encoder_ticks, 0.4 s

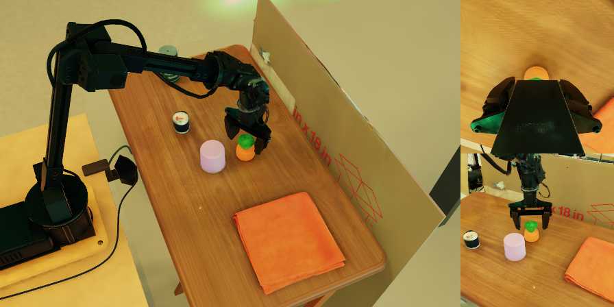R joints 2 19 10 -1 59 -27, 350 13 45, 1 0 -100, 49 -87 1, 51. Camera 87 -500 746, 25 56 -79, 91 -40 0
2072,2260,2167,2041,2724,1737,51

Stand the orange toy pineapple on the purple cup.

2070,2277,2182,2043,2698,1738,21
